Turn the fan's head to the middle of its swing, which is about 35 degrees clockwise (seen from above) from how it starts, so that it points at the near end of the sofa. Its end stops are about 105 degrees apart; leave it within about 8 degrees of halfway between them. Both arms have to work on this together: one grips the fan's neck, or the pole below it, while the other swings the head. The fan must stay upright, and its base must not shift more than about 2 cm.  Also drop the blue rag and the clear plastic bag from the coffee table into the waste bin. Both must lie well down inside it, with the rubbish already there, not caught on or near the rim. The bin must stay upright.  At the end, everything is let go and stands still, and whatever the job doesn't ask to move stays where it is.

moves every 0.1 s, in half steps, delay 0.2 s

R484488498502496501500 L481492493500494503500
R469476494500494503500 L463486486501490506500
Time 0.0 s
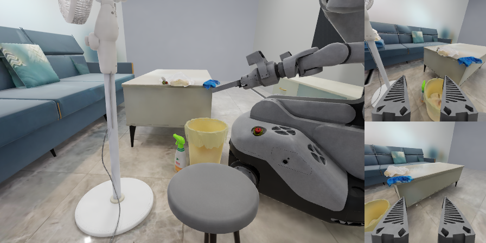C520 R627539569430538561565499576119e736488451 L543538466427537557561499579118e669485365

R436450488502486504500 L436474475503484510500
R409428483502480507500 L416466468503478512500
R393412481505478509500 L410464466504476511500e468566518
R391408481505478509500 L409466465504476511500e458568515
R391406481505476509500 L412464470503478512500
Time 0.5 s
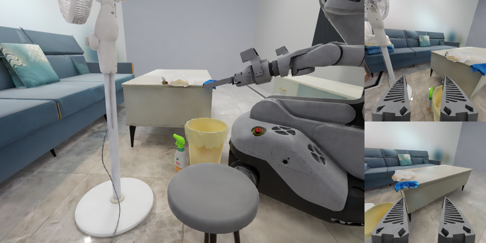C520 R611527566422534552556501583119e733500461 L527532459416530546549501587118e666494370

R388402482506476512500 L410466469503476512500
R389404480507476511500 L409466467503476512500
R393406475508478506500e372604717 L407466466505476514500e439572536
R392404467511476506500e325578683 L407464466505476514500e430568535
R389398464514476508500e316544656 L410466469504478511500
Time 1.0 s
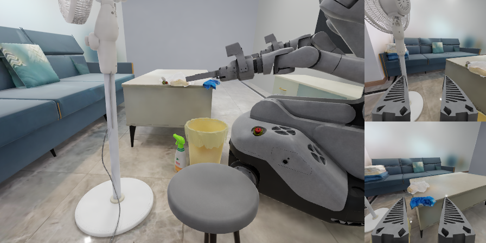C520 R585508559411528536539505592119e714526492 L505523450406520528529503596118e655511378

R391400458511478511500 L409464470504478511500
R397412456507480511500 L409464470503476512500
R404420451505480509500 L409464467503476512500
R406424445504480508500e400470580 L409464467505476514500
R409428432503478510500e414466562 L412464467503476512500
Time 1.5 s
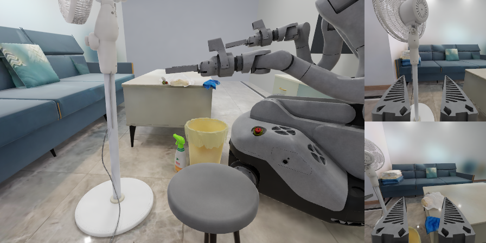C520 R559488545404520518518502598119e681532524 L483514442401509508509503600118e638525389

R410426433501480511500 L413462468504478511500e410528547
R412432424500480510500 L434470477504484508500e430516532
R414432418500480510500e434460543 L456482489502490507500
R416434412499478512500e442458549 L478492496502494504500
R418438419500480510500 L491498495
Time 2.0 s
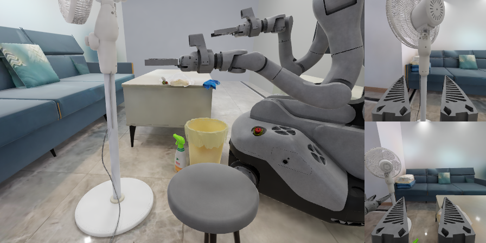C520 R536474524401513498498502600119e660524535 L466507435400501492492500600118e622532399

R419440415499482507500
R420436408498480509500e431452517
R419434405499478512500e437450517
R418438416500482510500
R419440409498480509500
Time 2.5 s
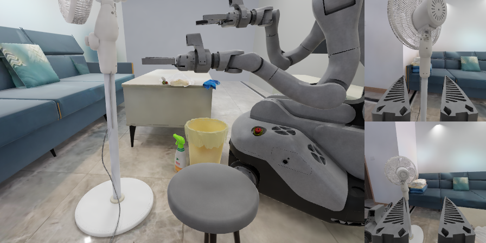C520 R516462500402507479479503598119e645514539 L465507435400500491491499600118e620533400

R418436404498478509500
R418436406498480509500
R419436405500480510500
R422436402500480510500
R422438404498480509500e440436454
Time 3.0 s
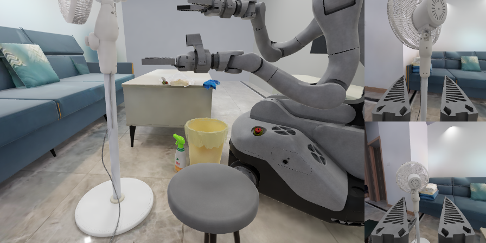C520 R495450477408501462462502592119e630501536 L464507435400500491491499600118e620533400

R430444413498482509500e447440454
R440452418499482507500
R459462445499488504500
R474472465499494504500
R489486481
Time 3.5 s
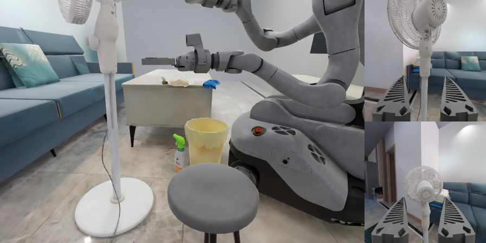C520 R479439458414495449449501586119e618489528 L464507434400500491491499600118e620533400

R499492492
R500496497
R500496497
R500496497
R501496498
hold
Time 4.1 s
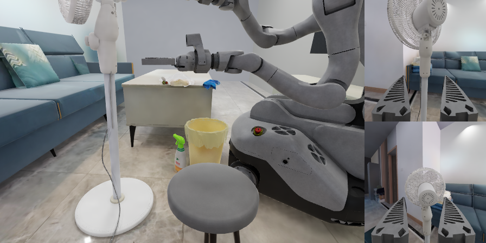C520 R477438455415494448448500585119e616485526 L464507434400500491491499600118e619533400

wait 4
R489500491 L480500500
R477500484 L458498498
R467500477 L417496499500504500494
R463498476 L384496499500504500494
R462498473e485462483 L389494500500504500493
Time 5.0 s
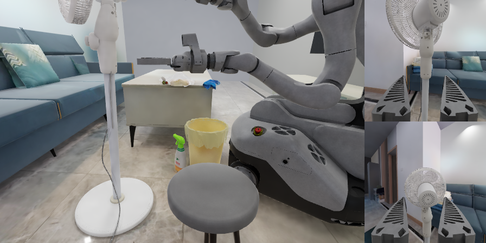C520 R473438453415494448448500585119e615483523 L456507433400500491491500600116e613532402

R462498473e485458483 L404490504
R459492481 L422490503502502501488
R461494475 L433492501502502501490
R461496472 L449494501502502501491
R462498473 L460494502
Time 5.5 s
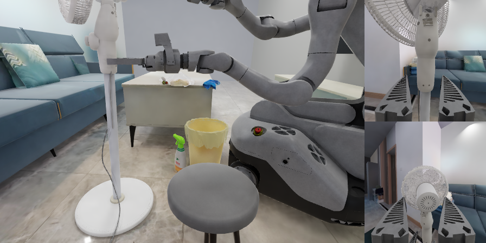C520 R463438447415494448448500585119e612474517 L433507431400500492492500600099e595530405

R470498474e489442484 L479496504500502500460
R473490482 L492498504500502500461
R479474507 L498500503501500498481
R485464519502504507500 L498500499501500498485
R495480509 L500500500500500500485
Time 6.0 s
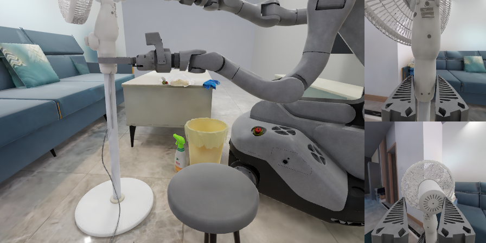C520 R457440441415495447447501585119e609464513 L428506432400500493493500600072e590529405

R499492502 L500500500500500500485
hold
hold
L508500503
L514500505
